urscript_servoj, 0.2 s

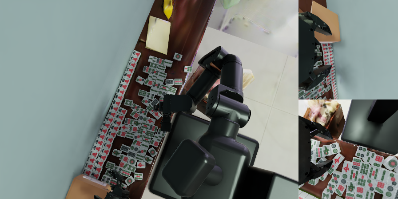R joints -13 -59 69 -132 47 54 69, 206 -218 21, 0 0 -100, 96 29 0, 58. L joints 20 15 19 -162 48 80 18, 375 224 268, 81 -12 -57, -14 -99 1, 82. Camera 231 -30 1489, 5 -14 -99, -93 -36 0
servoj([-0.2199, -1.0216, 1.2023, -2.3080, 0.8231, 0.9443, 1.1987]) # right
rq_move(76) # right
servoj([0.3547, 0.2691, 0.3283, -2.8196, 0.8299, 1.3952, 0.3227]) # left
rq_move(0) # left

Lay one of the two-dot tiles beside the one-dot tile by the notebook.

servoj([-0.2476, -1.0405, 1.2328, -2.3050, 0.8474, 0.8419, 1.2171]) # right
rq_move(74) # right
